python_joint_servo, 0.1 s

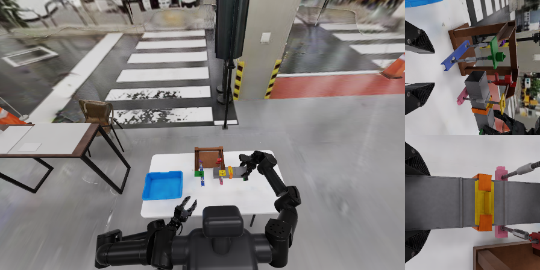R joints -53 -38 48 -65 9 14 82, 548 -244 167, 0 40 -91, 100 0 0, 72. L joints 0 79 -64 -133 38 -18 35, 325 144 206, 81 -47 -34, -50 -87 0, 44. Camera -84 47 1376, 65 1 -76, -2 -100 -3
right.servo_j([-0.927, -0.655, 0.830, -1.142, 0.152, 0.238, 1.436])
right.gripper.move(0.072)
left.servo_j([0.007, 1.379, -1.113, -2.314, 0.668, -0.310, 0.612])
left.gripper.move(0.044)

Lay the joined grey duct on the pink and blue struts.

right.servo_j([-0.923, -0.648, 0.834, -1.159, 0.155, 0.259, 1.432])
right.gripper.move(0.032)
